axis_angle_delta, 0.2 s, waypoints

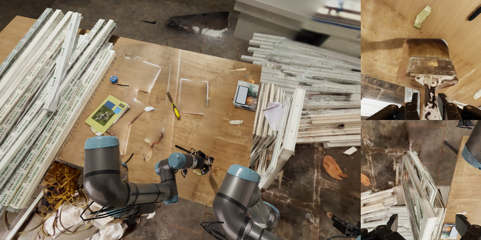R 197 -595 522, 48 1 -88, -1 100 0, 88. L 353 -62 217, 30 -57 -77, 89 46 1, 35. Camera 60 33 1358, 41 11 -90, 27 -96 0

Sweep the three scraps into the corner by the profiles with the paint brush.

left position: 0.0 0.0 -0.3; gripper: 0.0
